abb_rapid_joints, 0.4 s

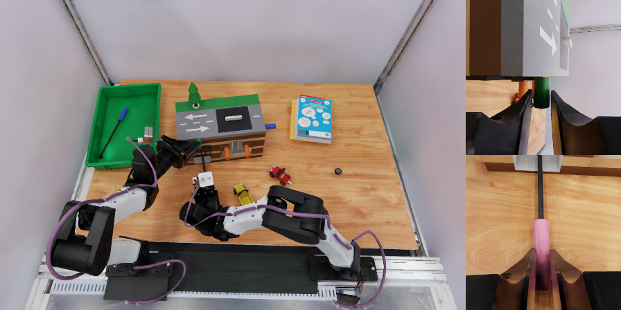R joints 76 126 69 14 59 36, 245 117 19, 92 16 -35, 19 -98 5, 16. L joints -10 75 21 42 20 -75, 339 151 165, 84 -51 -18, 5 -25 97, 17. Camera -164 19 960, 51 1 -86, 2 -100 0
T_ROB_R: MoveAbsJ [76.4,126.0,68.9,13.7,59.1,36.2], vmax, fine, tool0;
T_ROB_R: g_MoveTo 15.8;
T_ROB_L: MoveAbsJ [-10.3,74.8,21.3,42.4,20.1,-74.5], vmax, fine, tool0;
T_ROB_L: g_MoveTo 16.9;

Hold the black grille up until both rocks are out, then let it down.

T_ROB_R: MoveAbsJ [82.5,122.7,67.6,3.8,64.4,47.0], vmax, fine, tool0;
T_ROB_R: g_MoveTo 0.0;
T_ROB_L: g_MoveTo 0.0;
